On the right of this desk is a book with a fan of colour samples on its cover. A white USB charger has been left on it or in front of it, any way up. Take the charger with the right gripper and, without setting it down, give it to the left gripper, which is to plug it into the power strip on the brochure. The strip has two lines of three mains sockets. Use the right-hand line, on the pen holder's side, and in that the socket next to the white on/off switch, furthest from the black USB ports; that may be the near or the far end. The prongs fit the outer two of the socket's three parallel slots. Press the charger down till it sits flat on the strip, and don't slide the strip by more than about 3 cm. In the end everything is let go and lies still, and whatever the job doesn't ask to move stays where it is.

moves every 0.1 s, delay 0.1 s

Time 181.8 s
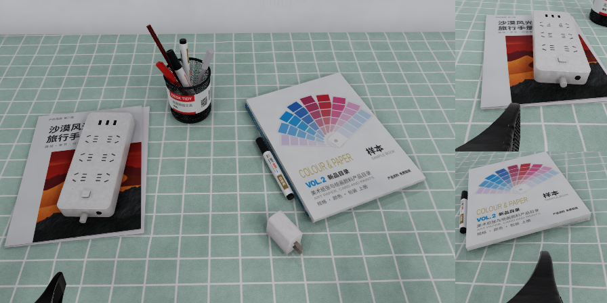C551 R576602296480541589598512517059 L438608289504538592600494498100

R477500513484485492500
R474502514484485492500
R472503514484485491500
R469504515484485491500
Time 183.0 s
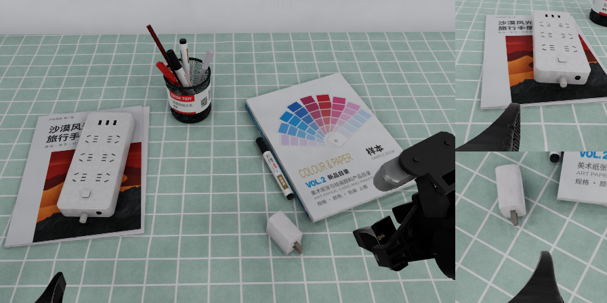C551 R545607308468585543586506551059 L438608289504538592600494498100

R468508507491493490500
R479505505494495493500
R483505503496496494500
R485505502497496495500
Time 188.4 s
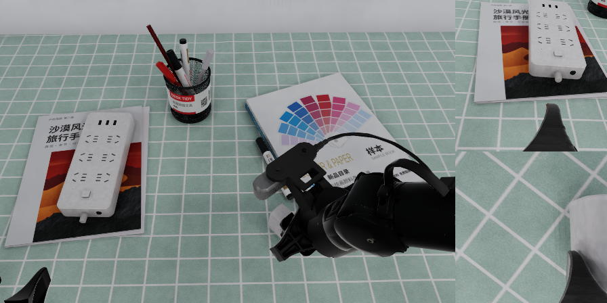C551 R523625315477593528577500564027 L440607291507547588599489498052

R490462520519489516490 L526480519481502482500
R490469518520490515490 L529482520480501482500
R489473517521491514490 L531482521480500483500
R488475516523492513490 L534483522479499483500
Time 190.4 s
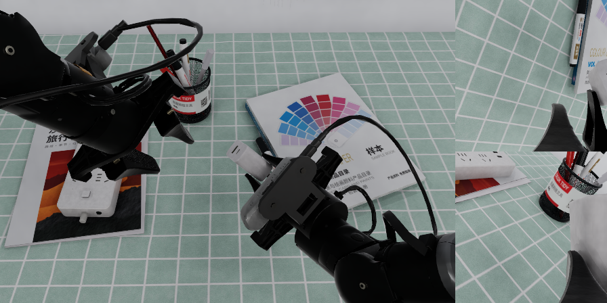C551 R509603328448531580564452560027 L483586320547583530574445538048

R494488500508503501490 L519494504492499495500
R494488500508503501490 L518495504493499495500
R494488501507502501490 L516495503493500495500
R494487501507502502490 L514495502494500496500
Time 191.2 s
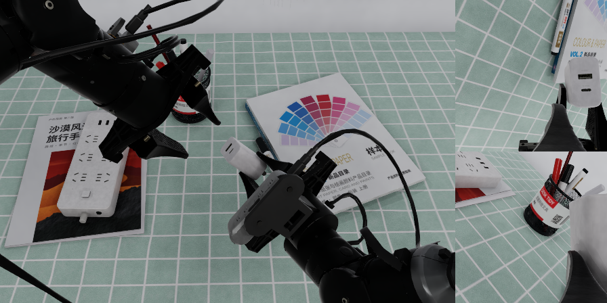C551 R507601327451521585564443551027 L491584325552583521569445547048

R496489501503502502490 L509497499497501497500
R496490501502501503490 L507498498498501498500
R496491501502501503490 L505498498
R497491501502501503490 L505498498
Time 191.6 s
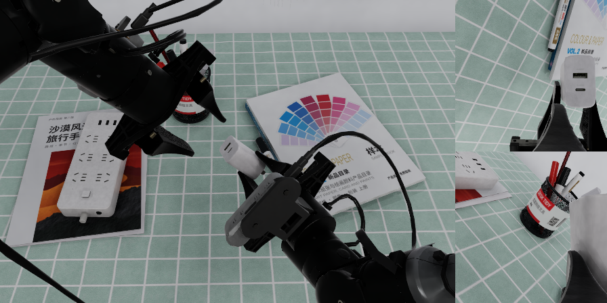C551 R506601327452520586564441549027 L492584325553583520568445548048

R497491501502501503490 L505498498
R497493501 L504498499
R498495501 L503499499
R499497500
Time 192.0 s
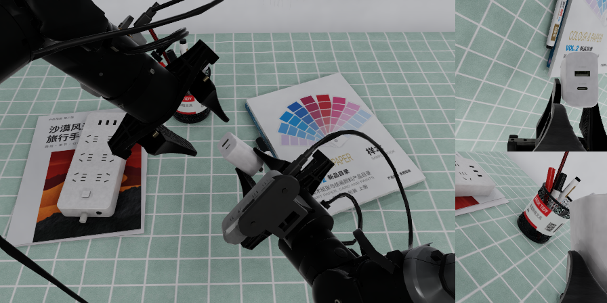C551 R506599328452518586566442548027 L493583324554582519568445548048

hold
hold
hold
L504508502499499497500
L509516504499499495500
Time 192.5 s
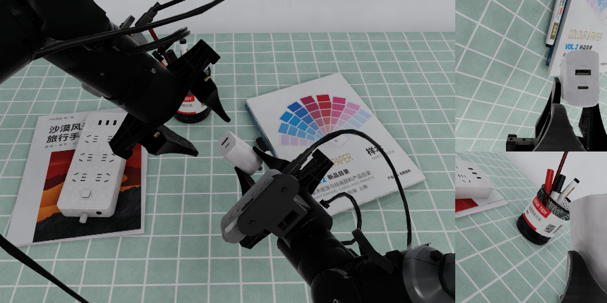C551 R505599328453517586566442548027 L494583324554582519568444548048

L512522506499499494500
L512523508500499495500
L511520507500499496500
L508514505
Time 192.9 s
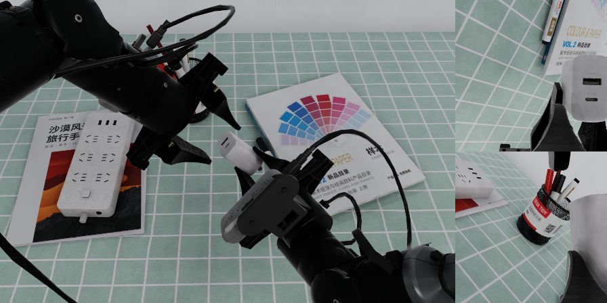C551 R505599328453517586566442548027 L497589326559579517564442550048

L506512504
L505511503
L505511503
L505511503
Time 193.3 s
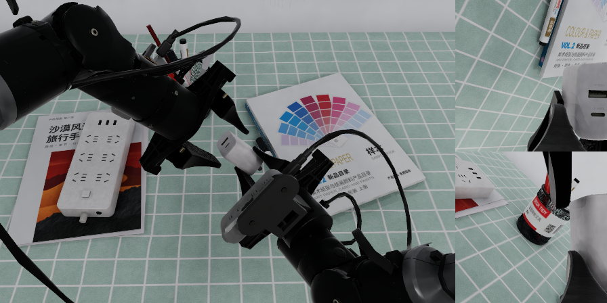C551 R505599328453517586566442548027 L500592327560578517562441551048

L504510503
L504511502
L503509502
L501507501
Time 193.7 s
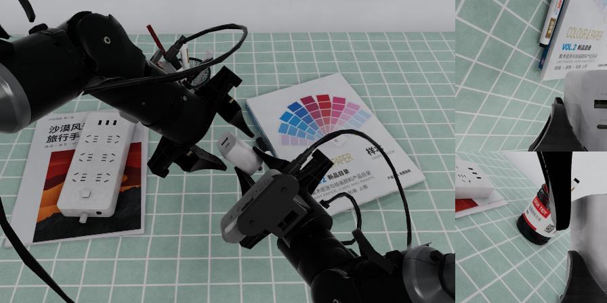C551 R505599327453517586566442548027 L502594327560578517562441551048

L500505501
L499504501
L499504501
L499504501501500500460
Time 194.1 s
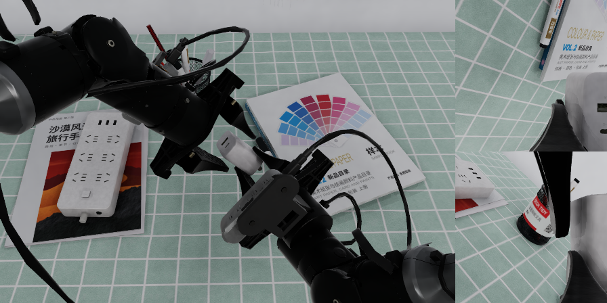C551 R505599327453517586566442548027 L502595327560578517562441551048

L499503501501500500460
L499502500501500500466
L499501500501500500472
L499501500500500501472
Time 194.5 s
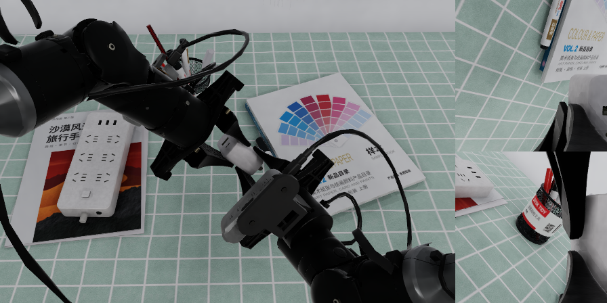C551 R506599328453517587566442548027 L502596327560578518562440550028

L499500500500500501473
hold
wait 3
R500500500500499500528
R501500500500500500528
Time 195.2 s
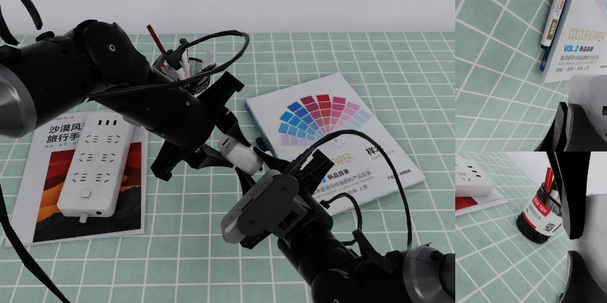C551 R506599328453518586566442548029 L502596327560578518562440550028

R501500500500500500523
R501501501500500500505 L502498500
R508500487 L502498500
R515498474 L502498500
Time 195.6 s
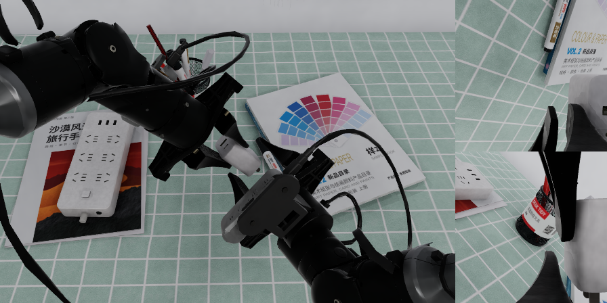C551 R505598327452516586566442548054 L501596327559579518563441550028

R518498470 L502498500
R522500468 L496500501501501501490
R524500466498502498500 L490502501503503504490
R524500466498502497500 L486503502504503505490
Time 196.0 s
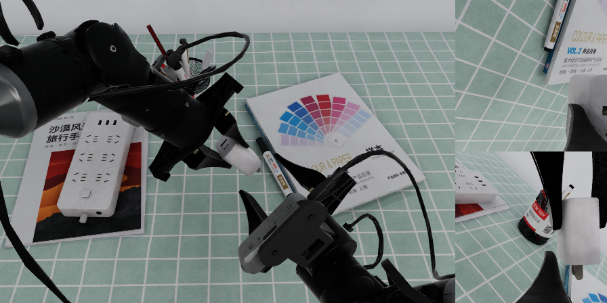C551 R510595317451515586567443548055 L501596327559579518564441550028

R518503478499502497500 L474507503506506510490
R511505491499502497500 L463510504508508515490
R506506498499501497500 L455512504509510518490
R504506499499501497500 L452512503510511519490
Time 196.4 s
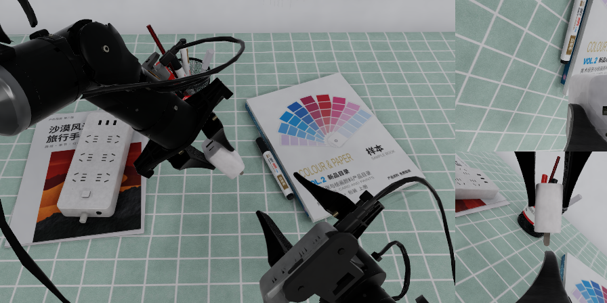C551 R514593310452515586567443548055 L495599328552583518572446543028

R504507500499501497500 L451511504510511520490
R504507500499501497500 L451510504510511520490
R503506500 L451509504509511520490
R502504500 L451509504509511520490
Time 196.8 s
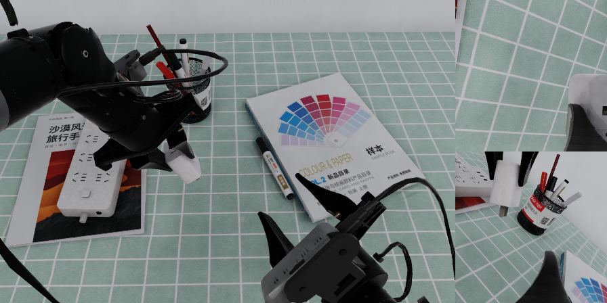C551 R515594310452516586567443547055 L481603330537591521586458529028

R501503500 L451508504509511520490
R500502500 L451508504509511520490
L452507505509510519490
L456505507509510518490
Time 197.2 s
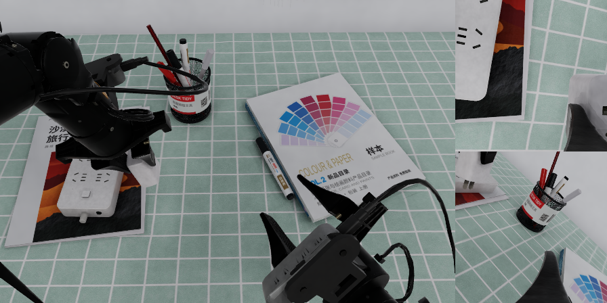C551 R515594310453516587567442547055 L466607330521595523596475515028

L466502506508507514490
L471501506507507512490
L474500505506506510490
L476500504505505509490
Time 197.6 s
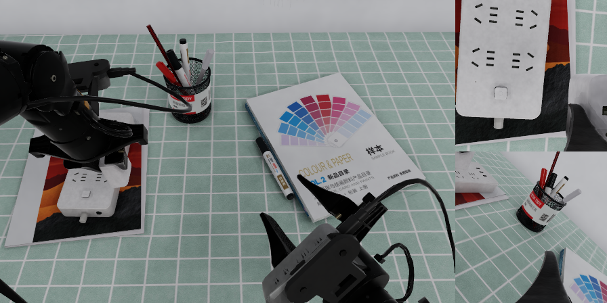C551 R515594310453516587567442547055 L457609332509596527599489506028

L479499504505504508490
L483498503504503507490
L486498504504502505490
L487499505504502504490
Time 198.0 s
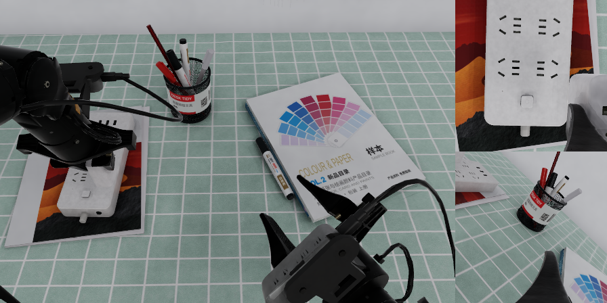C551 R515595310453516587566442547055 L452610332504596529600495501028

L487501506503501504490
L487502506503501504490
L488503506503500504490
L490503505502500503490
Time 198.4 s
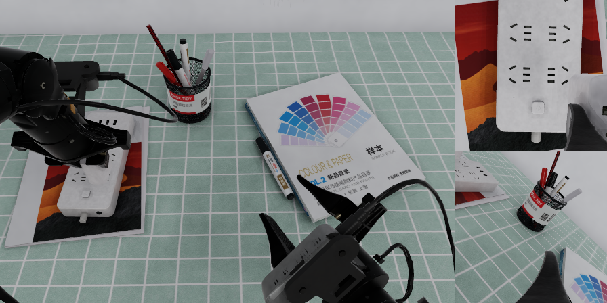C551 R515595310453516587566442547055 L450610334502595531600498500028

L492503503501500503490
L494503501
L494502501
L495502501
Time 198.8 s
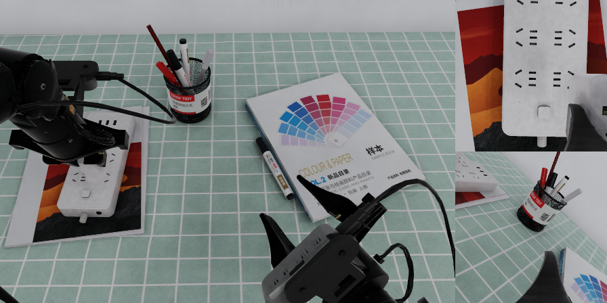C551 R515595310453516587566442547055 L449610334501595532600499500028

L495502501
L496502501
L497501501
hold
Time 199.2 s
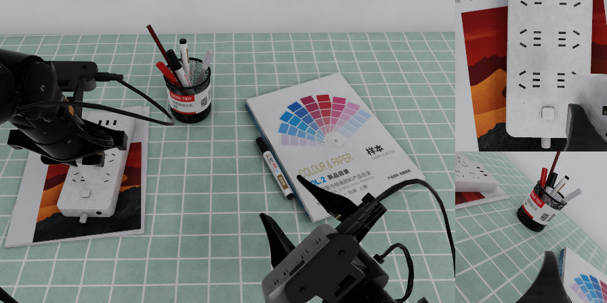C551 R515595310453516587566442547055 L448610334500595532600501500028

hold
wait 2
L497506502
L495511504500500499490
L494515505500500498490
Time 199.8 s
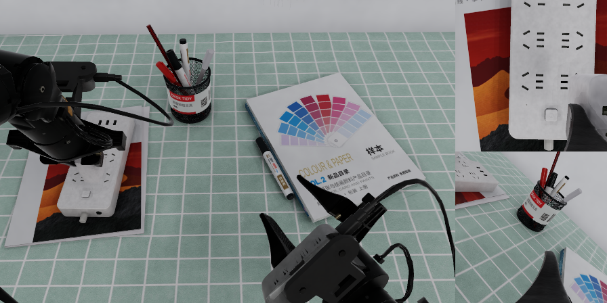C551 R515595310453516587566442547055 L447611335499595532600501500028

L495514505
L497511505
L500508503
L501507501
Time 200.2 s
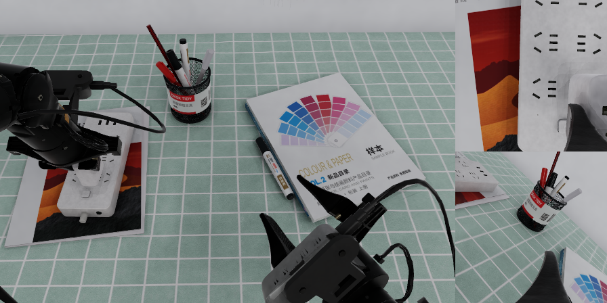C551 R515595310453516587566442547055 L444616336500595532600500500028

L502506500
L502505500
L502504500
L502504500
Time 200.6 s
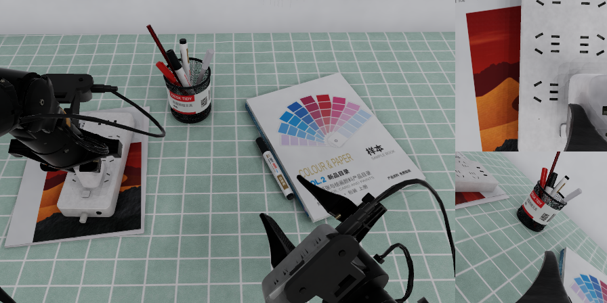C551 R515595310453516587566442547055 L444617337500595533600500500028

L502504500
L502505501
L502505501
L502505502
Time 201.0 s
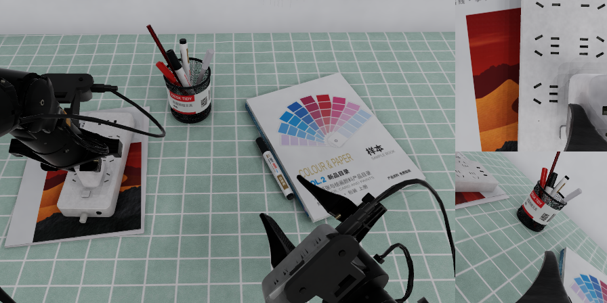C551 R515595310453516587566442547055 L444617337500594533600500500028

L502506503
L503506504
L503506504
L502506503
L502506502
L502506501
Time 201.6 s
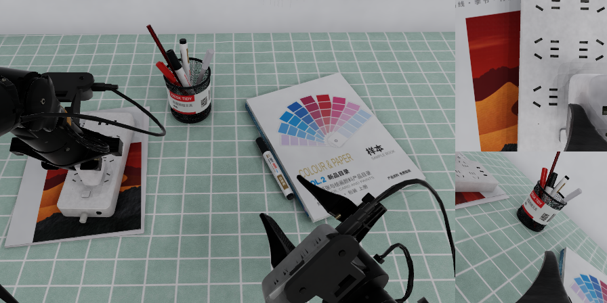C551 R515595310453516587566442547055 L444617338500594533600500500028

L502505501
L502505501
L502505500
L502505500
L502505500
L502505500
L502505499
L501505499
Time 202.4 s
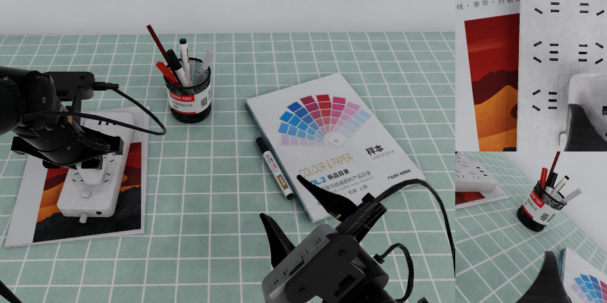C551 R515595310453516587566442547055 L445619338500594533600500500028

L501498498
L501495498
L500495498
L500498498
L500500498
L500503499
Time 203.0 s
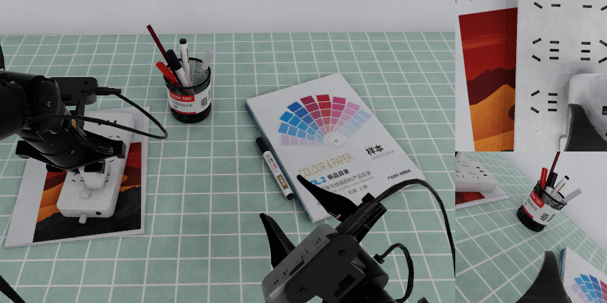C551 R515595310453516587566442547055 L445620338501595532600499500028

L500504499
L500504499
L500504499
L500503499
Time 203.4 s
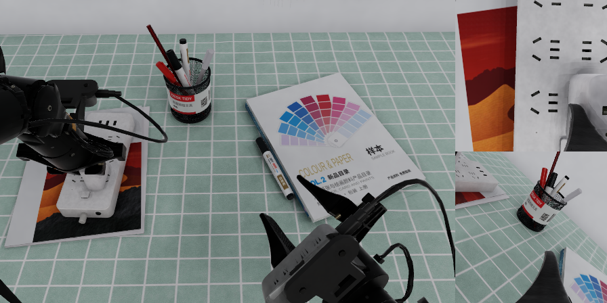C551 R515595310453516587566442547055 L445621338501595532600499500028

L500502500
L500502500
L500502499
L500502500
L501502500
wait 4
L499501500500500500532
L500501500500500500532
L500501500500500500527
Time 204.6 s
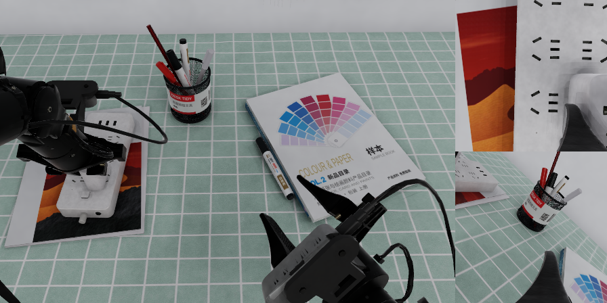C551 R515595310453516587566442547055 L445622338501595532600499500042

L500499501501500500507
L500498501
L500498501
L500498500
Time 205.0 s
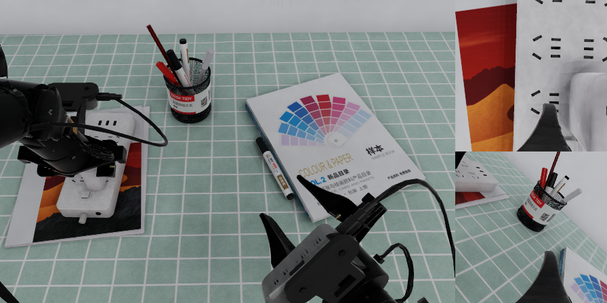C551 R515595310453516587566442547055 L445622338501595532600499500059

L500498500
hold
L499482495
L499466491
L499445485
L499430482
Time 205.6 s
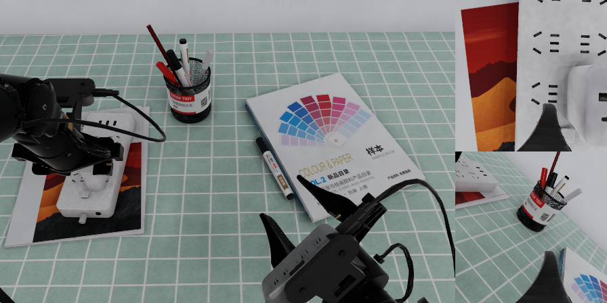C551 R515595310453516587566442547055 L445617336501595532600499500059

L499448486
L500471491
L501491496
L501496498
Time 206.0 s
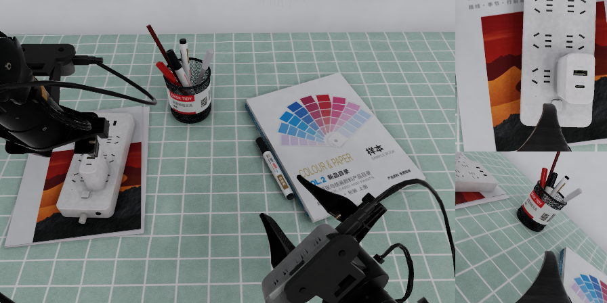C551 R515595310453516587566442547055 L444603333500594533600500501059

L501495499
L501495499
L501496500
L501496500
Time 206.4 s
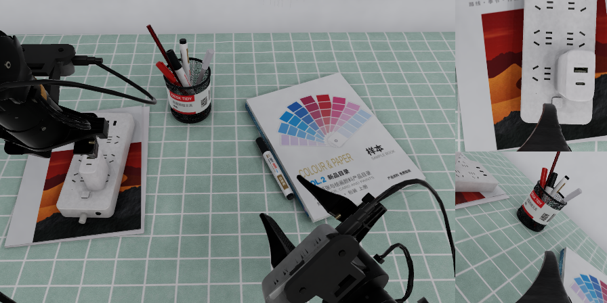C551 R515595310453516587566442547055 L444602333500595532600500501059

L500497500
hold
hold
hold
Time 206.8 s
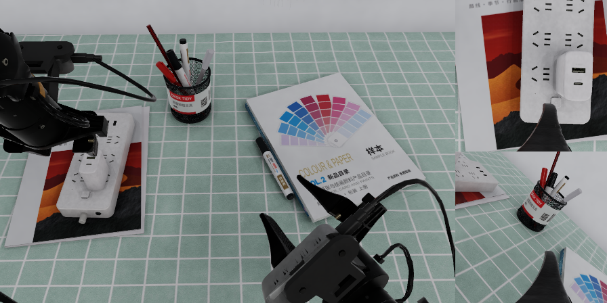C551 R515595310453516587566442547055 L444602333500594533600499500059

hold
hold
hold
hold
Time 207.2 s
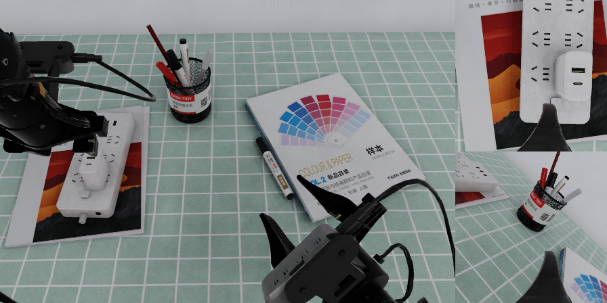C551 R515595310453516587566442547055 L444602333501594533600499500059

hold
hold
hold
hold
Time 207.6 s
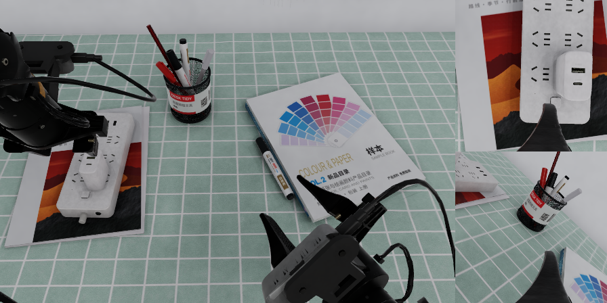C551 R515595310453516587566442547055 L444602333501594533600499500059

hold
hold
hold
hold
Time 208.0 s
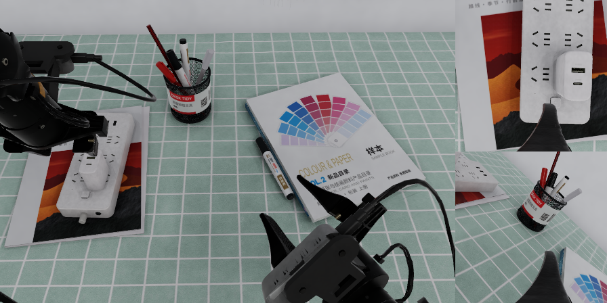C551 R515595310453516587566442547055 L444602333501594533600499500059

done
